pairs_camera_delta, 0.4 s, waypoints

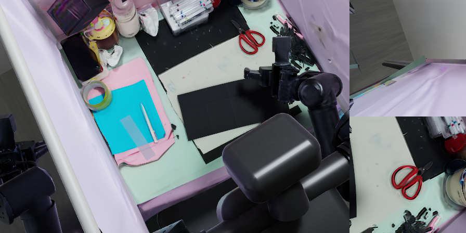R 282 -151 1422, -17 -30 94, 98 -6 16, 107. L -394 60 1186, -7 -39 92, 99 -12 2, 107. Camera 1462, 0 -20 -98

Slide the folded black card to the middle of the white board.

R: position x=+19 y=+111 z=+31 rotation rx=-20.2 ry=+7.6 rz=+21.7 grip=-6
